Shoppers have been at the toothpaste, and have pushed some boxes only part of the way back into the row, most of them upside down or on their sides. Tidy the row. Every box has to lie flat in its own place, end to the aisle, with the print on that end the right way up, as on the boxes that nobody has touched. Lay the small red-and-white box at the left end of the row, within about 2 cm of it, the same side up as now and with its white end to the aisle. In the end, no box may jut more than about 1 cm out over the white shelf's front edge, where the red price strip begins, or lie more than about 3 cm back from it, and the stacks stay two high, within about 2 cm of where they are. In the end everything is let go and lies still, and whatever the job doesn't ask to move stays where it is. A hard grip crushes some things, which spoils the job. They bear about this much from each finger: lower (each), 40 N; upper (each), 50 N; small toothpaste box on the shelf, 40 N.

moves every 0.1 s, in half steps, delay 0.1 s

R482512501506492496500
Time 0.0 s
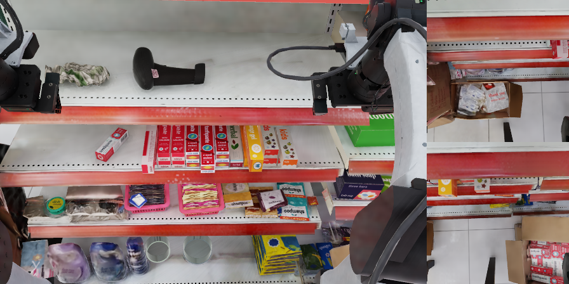C544 R561604379500588548600499501098 L423599374501586550600498501098

R462524502513484491500
R426542498523472483495
R406552493531464476495
R398560488534462470494
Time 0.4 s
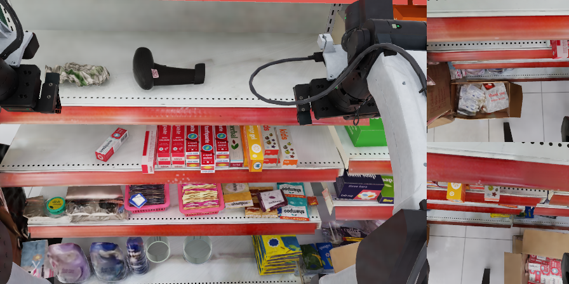C544 R549611382497581558598491518094 L423599374501586550600498501098

R404566491534466466500
R410570495534472460494
R416572497534476458500
R420568500537480454494
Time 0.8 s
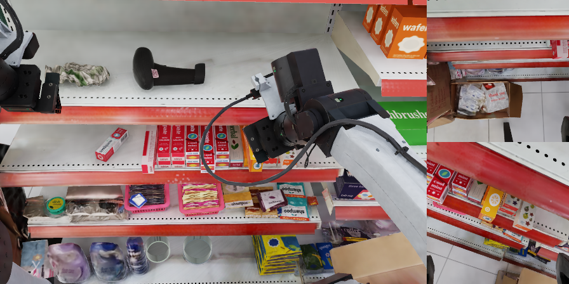C544 R531622381492570571589473537088 L423599374501586550600498501098

R424564502541482452500
R424562502541484448494
R426570502541484442500
R426572504542486438495
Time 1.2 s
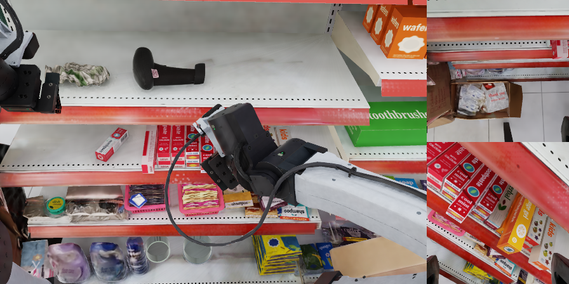C544 R512633382489553584575449542081 L423599374501586550600498501098

R426570502542488436500
R426570500542490432494
R424570500542492430495
R426574498542494426494
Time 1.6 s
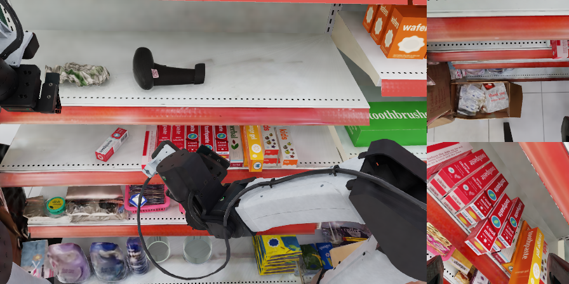C544 R491645384489531594554422532073 L423599374501586550600498501098

R424574498542496424500
R422574496541500420494
R414570499541502418500
R419566512536504428500
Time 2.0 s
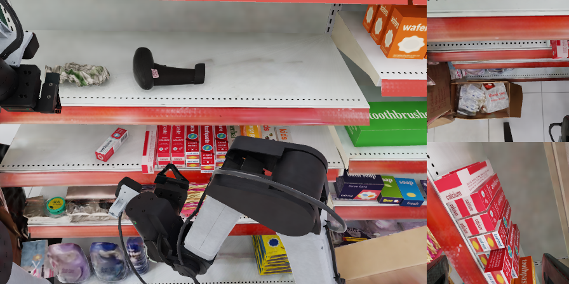C544 R475657384491509599529405512066 L423599374501586550600498501098

R433574522528506431500
R462562526515506445500
R483544525506504462500
R495514516503504480500
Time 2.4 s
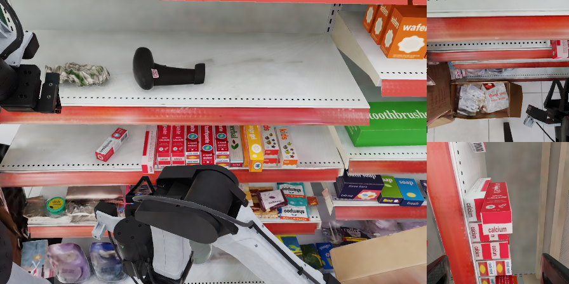C544 R467668387492501600502400501066 L423599374501586550600498501098

R495502512504502494500
R497500510
R500504508
R500504508
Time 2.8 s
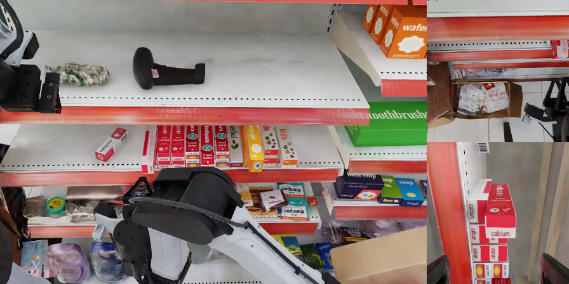C544 R466668387492499600500400499066 L423599374501586550600498501098

R500504508
R500504506
R498502504
hold
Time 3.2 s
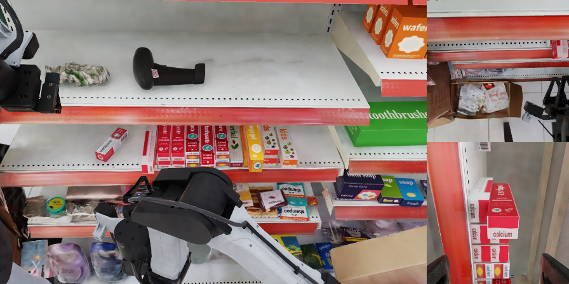C544 R466669388493499600499400499066 L423599374501586550600498501098

hold
hold
hold
R501498522
R502496544
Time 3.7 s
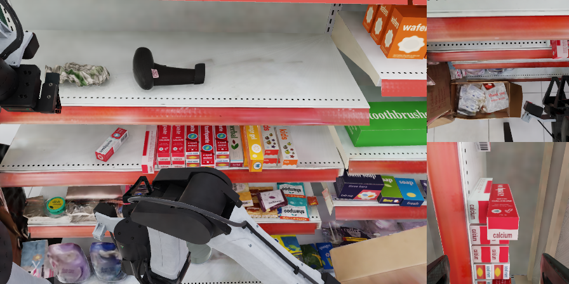C544 R466668389493499600500400499066 L423599374501586550600498501098

R501494560
R497496562
R489496553498494498500
R485498549498492498500
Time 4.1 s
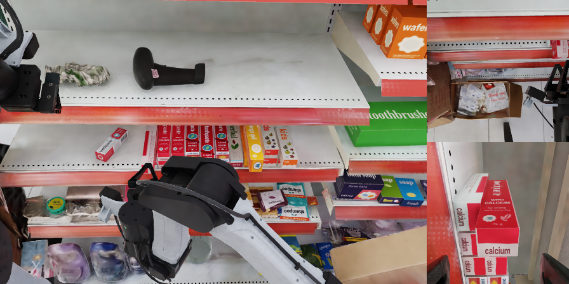C544 R468667400497499600500400499066 L423599374501586550600498501098

R486498537498492500500
R486500527500492500500
R487502513500494500500
R488504503498494500500
